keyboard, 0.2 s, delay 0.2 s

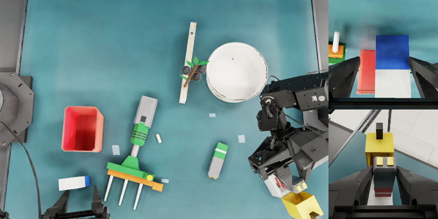R 281 632 -26, 39 50 -77, -89 -1 -46, 28. L -208 744 -60, -10 67 74, -99 0 -12, 63. Camera 791, 0 98 20, 100 0 0

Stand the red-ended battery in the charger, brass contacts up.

R> f6 w1 x13
